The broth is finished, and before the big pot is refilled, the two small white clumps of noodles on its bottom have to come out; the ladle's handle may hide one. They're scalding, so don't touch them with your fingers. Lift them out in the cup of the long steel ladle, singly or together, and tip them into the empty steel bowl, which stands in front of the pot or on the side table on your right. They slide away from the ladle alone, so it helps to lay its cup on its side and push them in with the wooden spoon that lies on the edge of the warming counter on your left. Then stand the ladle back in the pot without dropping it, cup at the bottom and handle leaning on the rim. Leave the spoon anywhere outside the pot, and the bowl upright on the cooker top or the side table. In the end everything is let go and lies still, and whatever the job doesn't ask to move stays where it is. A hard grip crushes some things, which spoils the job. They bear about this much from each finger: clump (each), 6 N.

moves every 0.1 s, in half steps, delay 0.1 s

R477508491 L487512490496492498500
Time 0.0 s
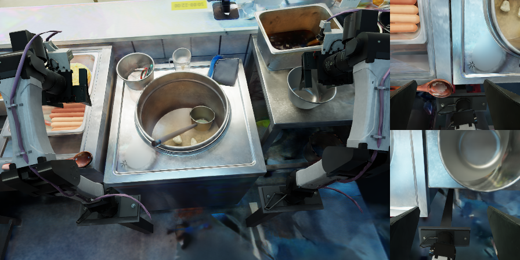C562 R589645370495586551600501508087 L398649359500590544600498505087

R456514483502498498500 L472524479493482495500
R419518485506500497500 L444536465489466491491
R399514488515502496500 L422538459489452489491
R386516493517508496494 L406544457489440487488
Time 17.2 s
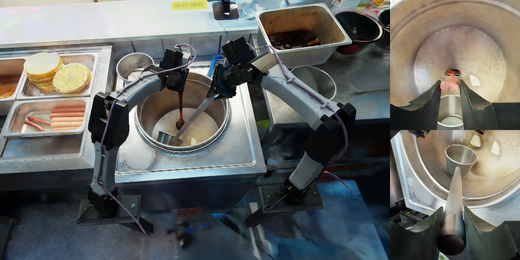C562 R507667378451578538586552503025 L477701416525575561593499463024

R500506502 L504490504
R500506502 L504490504
R500506502 L504490504
R500506502 L504490504
R500504502 L502494502
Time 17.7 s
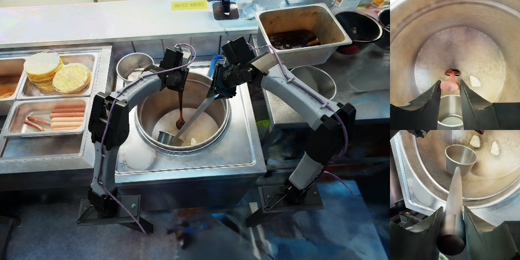C562 R507667378452579539586551502025 L477700416525575561593499463024

L502496502
hold
hold
hold
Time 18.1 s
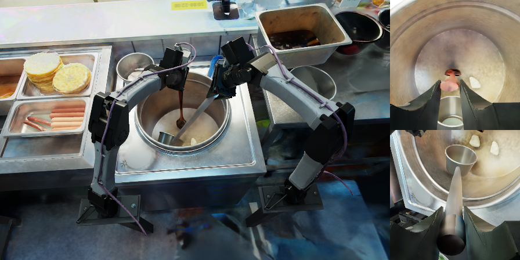C562 R507668378452579538586551502025 L478699417525574562593499463024

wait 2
R497494524504492504490 L495490506502496500490
R495488546505486507490 L490476513504490498490
R493496558503476506490 L482472520506484499490
R498504556501468506490 L473476523506478499490
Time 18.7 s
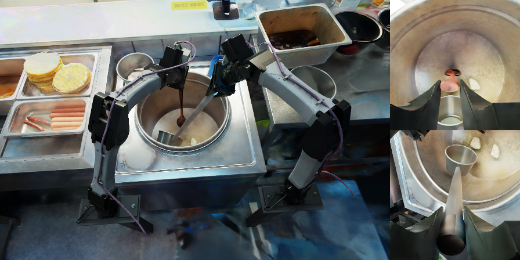C562 R507668383450578537585552506025 L478697418525573564593499464024

R506532521496470504490 L468498514502478502490
R510556487490474501490 L469516505498480504490
R503554472492482503490 L470530497496484504490
R499554474493488505490 L471542493493486505490
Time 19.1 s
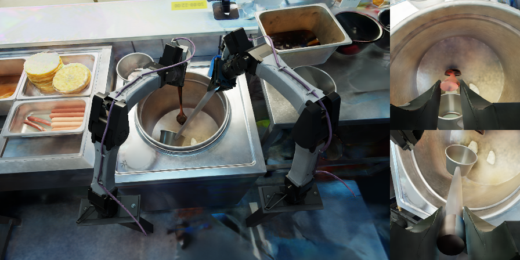C562 R508673389447579532585551514025 L476695420520571567596499472024

R500540480495492506490 L471552491491488505490
R500526484497494506490 L471554489491490507490
R500520486499496506490 L475554491493492505490
R497520490499496506490 L477554491493494505490
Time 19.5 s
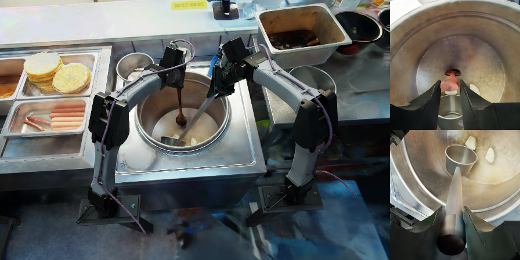C562 R508681388446579529584552516025 L475698420517572567597500476024

R499510512495496507490 L479546492494494503490
R500504536493498507490 L479540492494494503490
R502508551489498507490 L479536492494496503490
R504510551489496509490 L479534492493496505490
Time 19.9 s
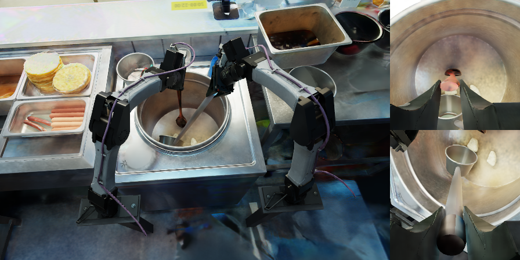C562 R507682392444578528583554516025 L475701420517572568597499476024

R509522525483494506490 L479534492493496505490
R511534505479492504490 L479534492495496506490
R507528493484492502490 L479532492495496506490
R502522486488492501490 L479530490493496505490
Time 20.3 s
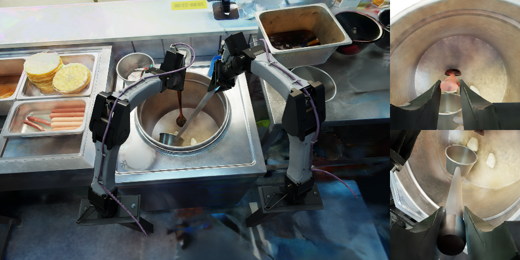C562 R509685398443579523582556511025 L475702420517572568597499477024

R500516486492494501490 L481528490493496505490
R499512488494494499490 L481526492494496503490
R499512490494496499490 L483524492496498504490
R499512490494496499490 L486516496
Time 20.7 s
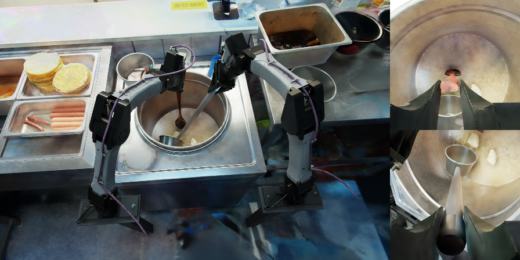C562 R509686398442579521582557511025 L474704419515573567597500477024

R499512492494496499490 L490506501
R501510494 L494498503
R501510494 L498496504
R501508494 L500498500
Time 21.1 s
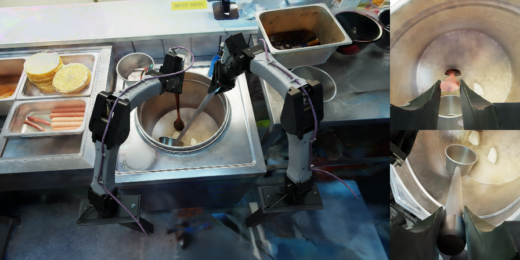C562 R509686397442579519581557512025 L473706419514574566598501478024

R501508494
R500508496
R502508496
R502508498
R502508498
